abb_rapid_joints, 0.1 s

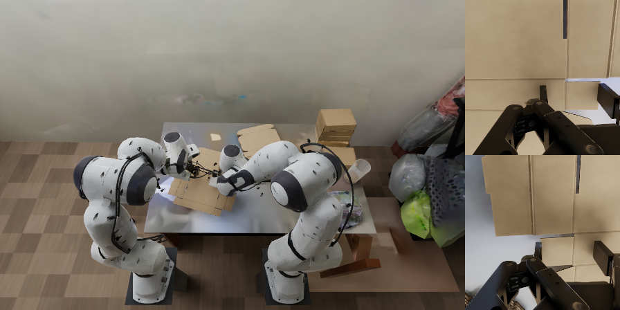R joints 3 16 29 -142 -11 160 54, 399 -14 59, 2 10 -99, 26 96 10, 61. L joints -12 11 -3 -144 -13 155 11, 447 172 62, -2 -10 -99, 27 96 -10, 60. Camera -142 -31 1247, 52 -2 -86, 0 -100 2
T_ROB_R: MoveAbsJ [3.0,16.1,29.2,-142.1,-10.8,159.8,54.4], vmax, fine, tool0;
T_ROB_R: g_MoveTo 60.8;
T_ROB_L: MoveAbsJ [-12.3,11.3,-3.3,-143.9,-13.3,154.9,10.6], vmax, fine, tool0;
T_ROB_L: g_MoveTo 59.8;

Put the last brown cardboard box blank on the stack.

T_ROB_R: MoveAbsJ [-2.3,16.9,29.7,-140.6,-9.8,158.3,44.5], vmax, fine, tool0;
T_ROB_R: g_MoveTo 59.9;
T_ROB_L: MoveAbsJ [-15.2,14.5,-3.6,-139.4,-12.7,154.2,2.8], vmax, fine, tool0;
T_ROB_L: g_MoveTo 59.9;
